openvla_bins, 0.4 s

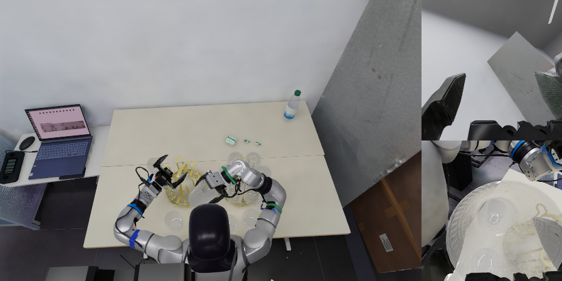R -29 200 890, -75 61 24, -52 -78 36, 77. L -120 85 819, 62 -58 -53, 73 67 13, 81. Camera 1128, -3 -55 -83

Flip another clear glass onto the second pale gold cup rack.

141 101 108 114 107 158 182 132 136 115 110 161 142 254
